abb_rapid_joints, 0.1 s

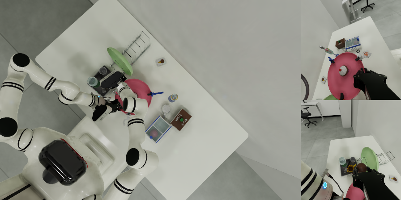R joints 101 94 2 51 -28 34 -47, 400 144 205, 11 56 -82, 98 -18 1, 43. L joints -46 -79 -23 -109 142 -35 6, 300 33 122, 27 -51 -82, -93 7 -36, 9. Camera 368 -105 1354, 6 4 -100, 68 -73 1
T_ROB_R: MoveAbsJ [101.0,94.4,2.4,51.4,-27.7,33.6,-47.5], vmax, fine, tool0;
T_ROB_R: g_MoveTo 43.5;
T_ROB_L: MoveAbsJ [-46.3,-79.0,-23.4,-109.5,142.0,-35.3,6.1], vmax, fine, tool0;
T_ROB_L: g_MoveTo 9.1;

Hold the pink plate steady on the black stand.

T_ROB_R: g_MoveTo 29.7;
T_ROB_L: MoveAbsJ [-46.2,-79.8,-23.6,-109.5,142.7,-36.0,5.7], vmax, fine, tool0;
T_ROB_L: g_MoveTo 0.0;
